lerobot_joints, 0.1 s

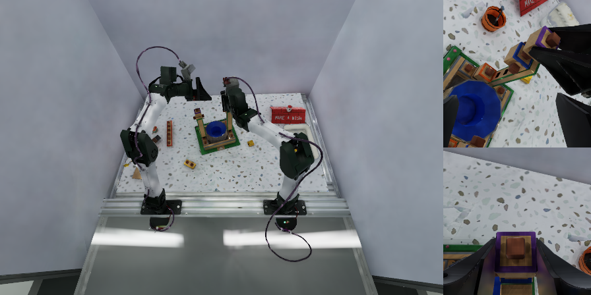R joints 35 101 84 1 18 3, 469 -35 264, 93 27 -25, 29 -96 2, 31. L joints -13 113 116 -39 44 -12, 464 78 290, 43 -80 -41, -57 -60 56, 85. Camera -208 -47 932, 51 5 -86, 1 -100 -5
{"right_j1.pos": 35.3, "right_j2.pos": 100.7, "right_j3.pos": 84.2, "right_j4.pos": 1.0, "right_j5.pos": 18.2, "right_j6.pos": 2.8, "right_grip.pos": 36, "left_j1.pos": -12.8, "left_j2.pos": 113.1, "left_j3.pos": 115.8, "left_j4.pos": -38.9, "left_j5.pos": 43.8, "left_j6.pos": -12.0, "left_grip.pos": 99}

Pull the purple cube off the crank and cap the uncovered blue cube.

{"right_j1.pos": 35.3, "right_j2.pos": 100.7, "right_j3.pos": 84.0, "right_j4.pos": 1.3, "right_j5.pos": 18.3, "right_j6.pos": 2.8, "right_grip.pos": 0, "left_j1.pos": -13.2, "left_j2.pos": 113.1, "left_j3.pos": 114.6, "left_j4.pos": -35.2, "left_j5.pos": 46.8, "left_j6.pos": -10.4, "left_grip.pos": 100}
